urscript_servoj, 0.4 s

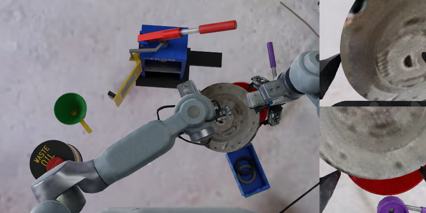R joints -37 35 -20 93 -17 -6 -72, 353 -257 163, -8 23 -97, 95 33 -1, 101. L joints 45 -82 27 -95 -108 10 -84, 310 -116 163, 9 -21 -97, 34 -91 23, 101. Camera 127 26 1329, 19 0 -98, 0 -100 0
servoj([-0.6445, 0.6080, -0.3573, 1.6312, -0.3026, -0.1093, -1.2609]) # right
rq_move(0) # right
servoj([0.7916, -1.4385, 0.4729, -1.6649, -1.8936, 0.1813, -1.4707]) # left
rq_move(0) # left

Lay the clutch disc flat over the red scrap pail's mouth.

servoj([-0.5637, 0.6110, -0.3933, 1.4638, -0.2265, 0.0595, -1.2520]) # right
servoj([0.6310, -1.5693, 0.5631, -1.4481, -1.9610, 0.1286, -1.3490]) # left
rq_move(1) # left
